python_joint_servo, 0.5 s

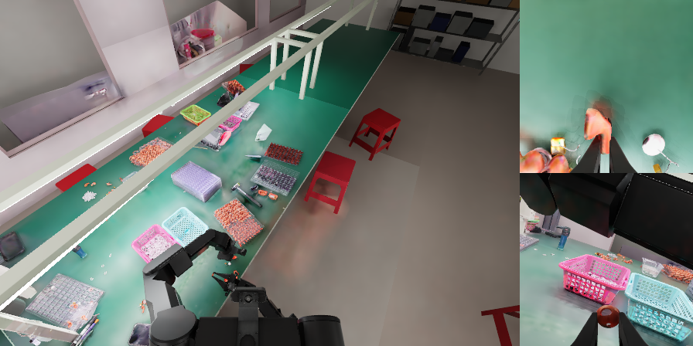R joints 0 2 41 -93 18 22 -20, 280 169 113, 35 91 23, 86 -41 31, 13. L joints 48 -29 -65 77 43 -61 -66, 405 116 13, -5 -18 -98, -97 24 1, 5. Camera -76 -22 1215, 66 -1 -75, 1 -100 1
right.servo_j([-0.003, 0.028, 0.724, -1.615, 0.309, 0.390, -0.347])
right.gripper.move(0.013)
left.servo_j([0.838, -0.500, -1.141, 1.346, 0.756, -1.066, -1.156])
left.gripper.move(0.005)

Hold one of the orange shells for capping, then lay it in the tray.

right.gripper.move(0.009)
left.servo_j([0.869, -0.535, -1.125, 1.397, 0.813, -1.093, -1.185])
left.gripper.move(0.000)
